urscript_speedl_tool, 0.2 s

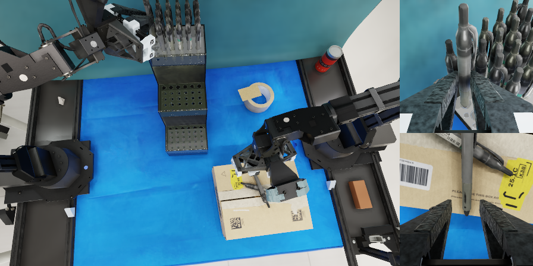R 161 611 78, 6 97 -25, -96 -2 -28, 26. L -112 374 369, 57 34 75, 79 2 -61, 9. Camera 779, 0 96 29, 100 0 0

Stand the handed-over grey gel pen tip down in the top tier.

speedl(in_tool([-0.013, -0.001, 0.024, 0.00, 0.00, 0.00]), a=5) # right
rq_move(131) # right
speedl(in_tool([-0.018, 0.001, 0.006, 0.00, 0.00, -0.02]), a=5) # left
rq_move(255) # left
